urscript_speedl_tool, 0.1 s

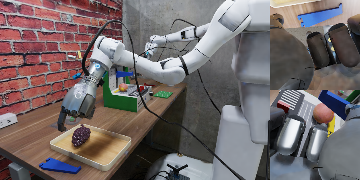R -27 209 1133, -59 8 -80, -20 -98 5, 45, tips -23 -129 249, -21 -183 250, -3 -137 150, 18 -140 143, 34 -152 127. L -234 264 516, -32 87 38, 3 41 -91, 49, tips -49 137 240, -50 196 239, -19 146 142, 0 150 131, 19 159 122. Camera 418, 0 28 96, 100 0 0

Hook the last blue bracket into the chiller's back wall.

speedl(in_tool([0.000, 0.000, 0.000, 0.00, 0.00, 0.00]), a=5) # right
rq_move(128) # right
set_thumb([0.000, 0.000, 0.000]) # right
set_index([0.000, 0.000, 0.000]) # right
set_middle([0.000, 0.000, 0.000]) # right
set_ring([0.000, 0.000, 0.000]) # right
set_little([0.000, 0.000, 0.000]) # right
speedl(in_tool([-0.020, 0.039, -0.010, 0.00, 0.02, -0.05]), a=5) # left
rq_move(123) # left
set_thumb([0.000, 0.000, 0.000]) # left
set_index([0.000, 0.000, 0.000]) # left
set_middle([0.000, 0.000, 0.000]) # left
set_ring([0.000, 0.000, 0.000]) # left
set_little([0.000, 0.000, 0.000]) # left
